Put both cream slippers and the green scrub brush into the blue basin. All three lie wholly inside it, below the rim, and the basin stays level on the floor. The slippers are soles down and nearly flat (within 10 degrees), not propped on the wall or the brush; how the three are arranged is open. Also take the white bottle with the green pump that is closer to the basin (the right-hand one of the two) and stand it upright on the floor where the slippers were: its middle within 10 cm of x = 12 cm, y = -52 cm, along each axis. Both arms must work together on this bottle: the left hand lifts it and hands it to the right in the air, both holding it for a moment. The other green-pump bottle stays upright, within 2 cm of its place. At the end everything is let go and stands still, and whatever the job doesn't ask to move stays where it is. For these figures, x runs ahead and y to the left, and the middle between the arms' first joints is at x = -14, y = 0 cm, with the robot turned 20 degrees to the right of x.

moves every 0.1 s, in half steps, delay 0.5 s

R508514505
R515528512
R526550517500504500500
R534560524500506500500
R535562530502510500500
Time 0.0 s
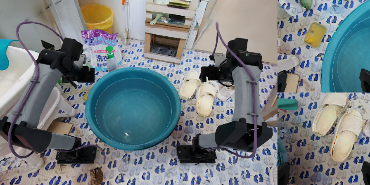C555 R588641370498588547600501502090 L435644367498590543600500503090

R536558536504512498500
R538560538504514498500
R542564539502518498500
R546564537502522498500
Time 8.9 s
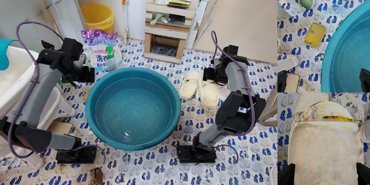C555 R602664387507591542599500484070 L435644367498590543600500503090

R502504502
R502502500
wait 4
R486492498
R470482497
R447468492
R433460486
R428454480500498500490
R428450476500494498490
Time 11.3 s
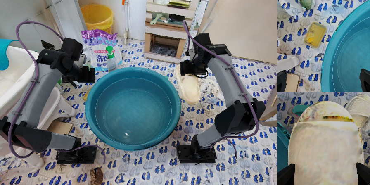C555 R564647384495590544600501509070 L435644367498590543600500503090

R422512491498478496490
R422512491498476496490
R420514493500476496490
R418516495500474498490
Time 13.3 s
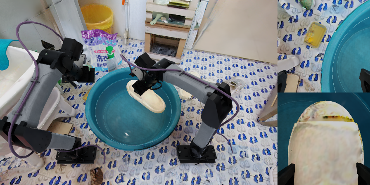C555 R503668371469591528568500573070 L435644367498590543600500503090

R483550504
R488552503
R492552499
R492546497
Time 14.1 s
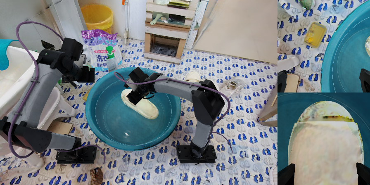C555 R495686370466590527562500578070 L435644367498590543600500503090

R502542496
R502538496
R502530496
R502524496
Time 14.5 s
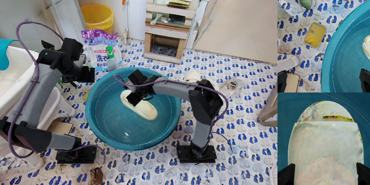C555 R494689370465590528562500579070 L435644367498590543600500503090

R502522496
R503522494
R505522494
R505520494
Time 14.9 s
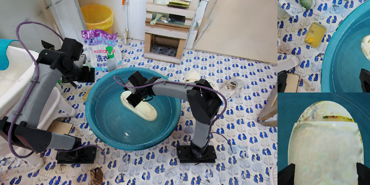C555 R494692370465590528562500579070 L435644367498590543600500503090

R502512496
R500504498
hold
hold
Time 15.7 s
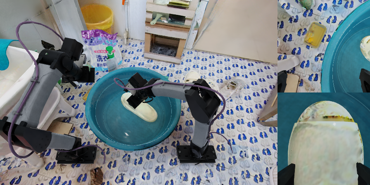C555 R495695369466590527562500579070 L435644367498590543600500503090

R500498500500500500519
hold
hold
hold
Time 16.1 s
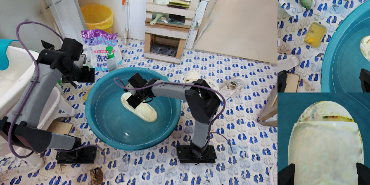C555 R495695369466590527562500579070 L435644367498590543600500503090

hold
R502482498
R502464498
R504436500
R506408505
R519396510502502502500
R535394512502504502500
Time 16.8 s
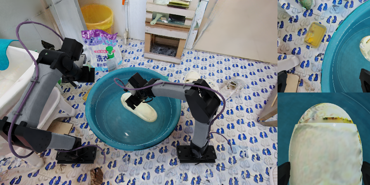C555 R494695370465590527562500579089 L435644367498590543600500503090

R551406514500512500500
R564416519498520498500
R572424524498526498500
R576428527498530498500
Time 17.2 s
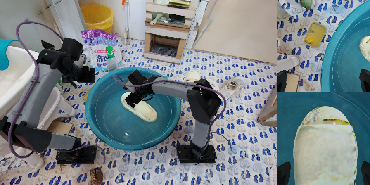C555 R494689370466590527562500579089 L435644367498590543600500503090

R581432529498534500500
R583434531500538500500
R587438532502540500500
R587442532502540498500
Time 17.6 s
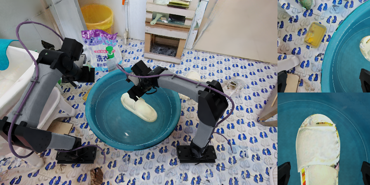C555 R499675372467590529565500576089 L435644367498590543600500503090

R591446534502542498500
R591450536502544498500
R592456537502544498500
R594460537504544498500
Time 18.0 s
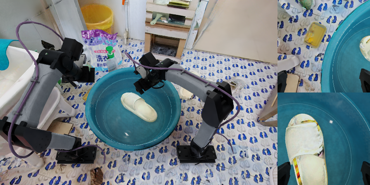C555 R510668377471590532576502564089 L435644367498590543600500503090

R594464537504544500500
R594466537504544500500
R594470537506544501500
R592472537506544499500
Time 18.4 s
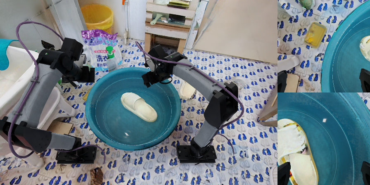C555 R521662383479591536588501548089 L435644367498590543600500503090

R592480537504544498500
R592484539504544498500
R594494541504544498500
R592506541502542496500
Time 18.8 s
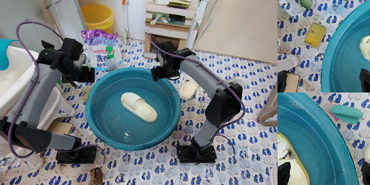C555 R535660389487591539596501529089 L435644367498590543600500503090

R590516542500542496500
R588522544502542496500
R585526548504540496500
R583526548506540497500
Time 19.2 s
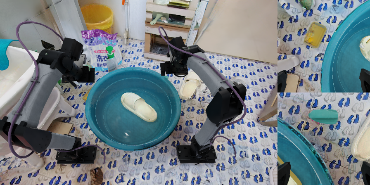C555 R548659394495591542600502508089 L435644367498590543600500503090

R583534546504538496500
R582544543502538496500
R582550541502536496500
R580554539502534496500
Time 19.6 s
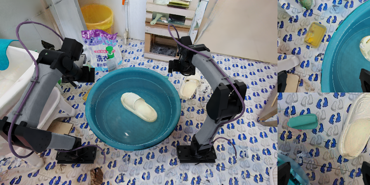C555 R560662399504591541599501488089 L435644367498590543600500503090

R578556539502532496500
R576558541502530496500
R572562540502522496500
R566560538502516496500
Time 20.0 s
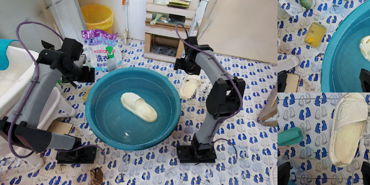C555 R572667405511591540596501471089 L435644367498590543600500503090

R553546528502510496500
R541540527502506496500
R534536524
R530538521
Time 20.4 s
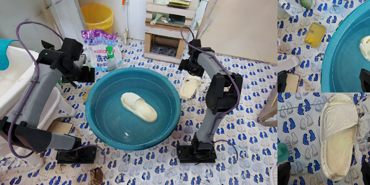C555 R582675411516591538591501458089 L435644367498590543600500503090

R530538515
R527534511
R523526509
R519524508
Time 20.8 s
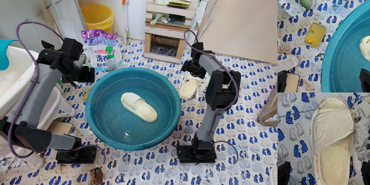C555 R588682415519591538588502453089 L435644367498590543600500503090

R517526508
R517528508
R519532506
R520528504
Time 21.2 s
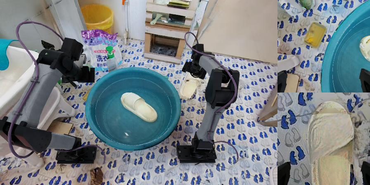C555 R590686417519590538588501453089 L435644367498590543600500503090

R518522502
R516516500
R514514500
R514514500
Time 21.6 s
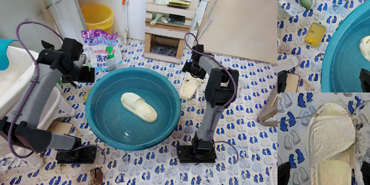C555 R591688419519590539588501453089 L435644367498590543600500503090

R514516498
R512514497
R506510497
hold
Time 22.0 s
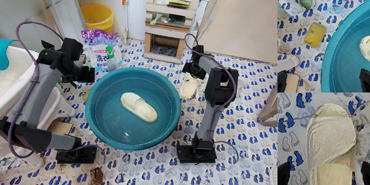C555 R592689419519590539588501453089 L435644367498590543600500503090

hold
hold
R504514504
R509530507
R511540511
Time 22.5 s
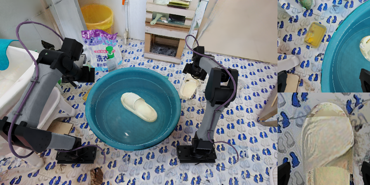C555 R593691419520590538588501452089 L435644367498590543600500503090

R513542512
R510530515
R506520515
R504514515
R503510510
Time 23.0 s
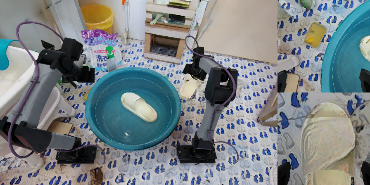C555 R594694420520590538588500453089 L435644367498590543600500503090

R503512508
R503512508
R505516509
R503516506
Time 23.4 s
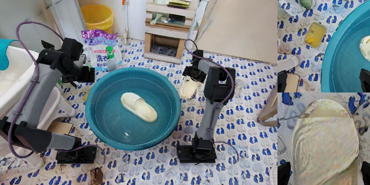C555 R595699421520591537588500452089 L435644367498590543600500503090

R503510506
R502502504
hold
hold
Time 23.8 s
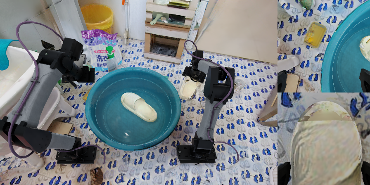C555 R596701422521590538588500453089 L435644367498590543600500503090

hold
R500500502500498502460
R500500502500498502460
R500500502500500500460
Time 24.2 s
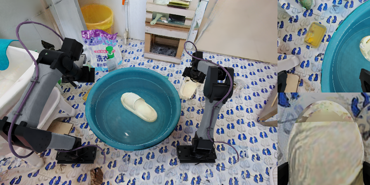C555 R596703423521590538588500453089 L435644367498590543600500503090

R498498502500500500460
R498498502500500500460
R500498502500500500460
R498480502
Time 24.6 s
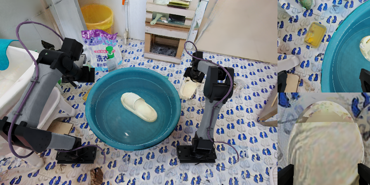C555 R597703423520590538588500453071 L435644367498590543600500503090

R498462500
R496434498
R494408495
R489390491
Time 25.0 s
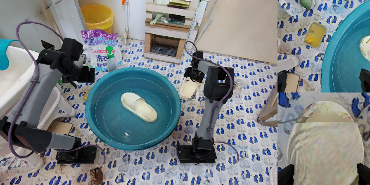C555 R597703423520590538588500453070 L435644367498590543600500503090

R484376484506500499490
R480364480508496499490
R474358477510490499490
R467362472510486499490
R460370465508480499490
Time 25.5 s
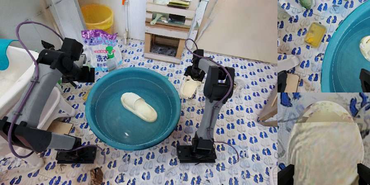C555 R596700422520592535588499453070 L435644367498590543600500503090

R456376463506478499490
R454380459506476499490
R453382456506474499490
R449384452506474499490
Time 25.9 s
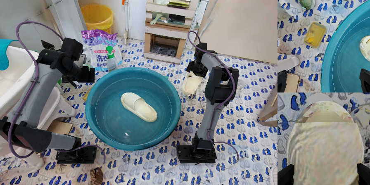C555 R595686420519592535589499454070 L435644367498590543600500503090

R445388450508472499490
R442394447508472499490
R447408450508474499490
R456422459508478499490
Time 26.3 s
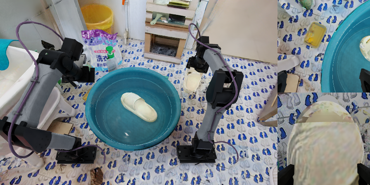C555 R591674416516592537592500462070 L435644367498590543600500503090

R473438471508486499490
R484450480508492499490
R489456487510496499490
R491456491510496501490
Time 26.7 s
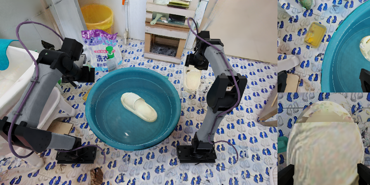C555 R584663410511592538596500474070 L435644367498590543600500503090

R491454493512496501490
R491458493510498501490
R494470495508498499490
R496488498
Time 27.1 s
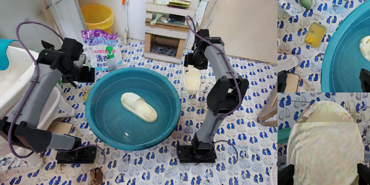C555 R579659406508592538598499481070 L435644367498590543600500503090

R500504500
R504510502
R504508502
R504508502
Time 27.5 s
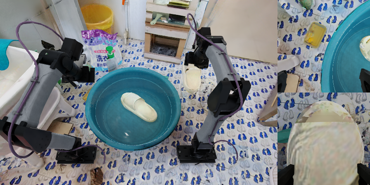C555 R578654405507591542599500483070 L435644367498590543600500503090

R502508502
R502508502
R502508502
R502508502
R502508502
R502508502
R500508502
R500504500
hold
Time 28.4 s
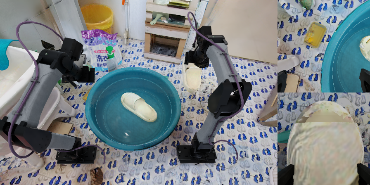C555 R578652405507590543599500483070 L435644367498590543600500503090

hold
hold
R487490490
R476480481
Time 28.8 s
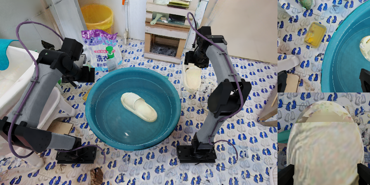C555 R578653405507590543599500483070 L435644367498590543600500503090

R456468465
R443456453
R436450444506498503490
R434444440508494503490
R437448437508492503490
R437464437504490502490
R437482437502488502490
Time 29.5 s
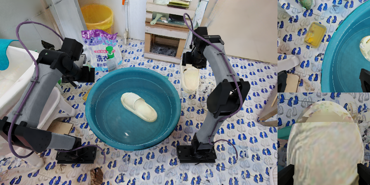C555 R575653404507591541599499485070 L435644367498590543600500503090

R437492437500486502490
R436496439502484500490
R436492442504484502490
R436492444504484502490
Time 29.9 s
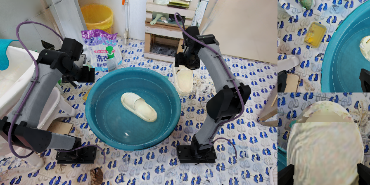C555 R561647396504590543600499493070 L435644367498590543600500503090

R435492448506484503490
R435496450506482503490
R435498450506482505490
R435498454506482505490
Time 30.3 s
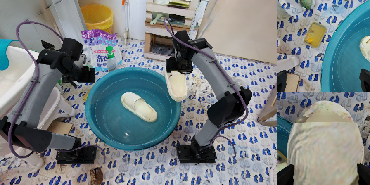C555 R550648388500591541600499503070 L435644367498590543600500503090

R434496456508480505490
R432498456508480505490
R432500456507480507490
R432502456507480507490
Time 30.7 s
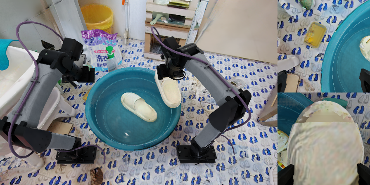C555 R538649379495592540599498516070 L435644367498590543600500503090

R432504458507480507490
R432506460505480507490
R432508462505478507490
R430514462504478504490
